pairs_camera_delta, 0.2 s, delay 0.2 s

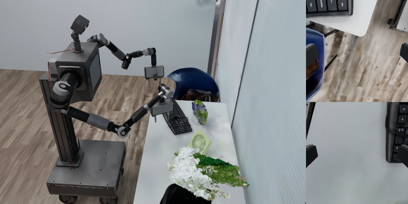R 60 119 1881, 2 71 71, 96 -21 19, 82. L 15 -133 2256, 4 91 41, -98 12 -17, 82. Base. Camera 1285, 0 -83 -56

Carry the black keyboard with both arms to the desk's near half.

R: position x=+0 y=+0 z=+0 | L: position x=+0 y=+0 z=+0 | base forward=+19 left=-1 turn_left=+0.0
